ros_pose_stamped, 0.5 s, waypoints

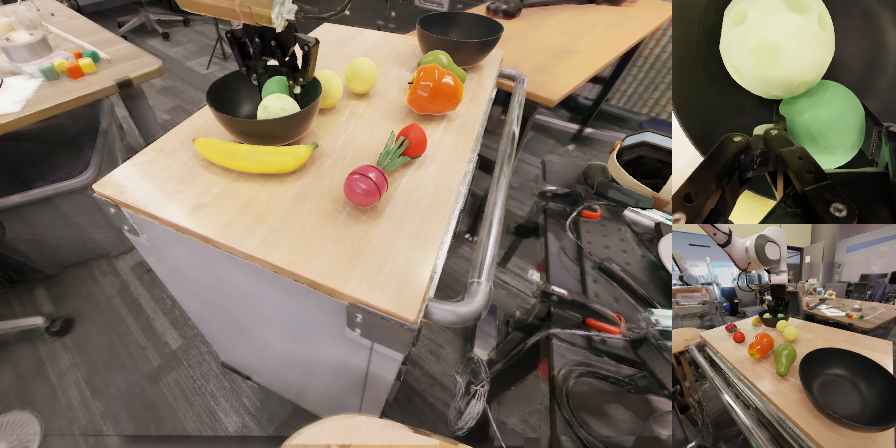R 674 37 35, -1 -1 -100, 100 0 -1, 51. Camera 389 460 294, 27 -60 -75, -92 -40 -1
pose: {position: {x: 0.6740, y: 0.0373, z: 0.0354}, orientation: {x: 0.708, y: 0.706, z: -0.004, w: 0.000}}
gripper: {position: 0.0512}

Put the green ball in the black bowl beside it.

pose: {position: {x: 0.6722, y: 0.0363, z: 0.0359}, orientation: {x: 0.706, y: 0.708, z: -0.001, w: -0.002}}
gripper: {position: 0.0110}
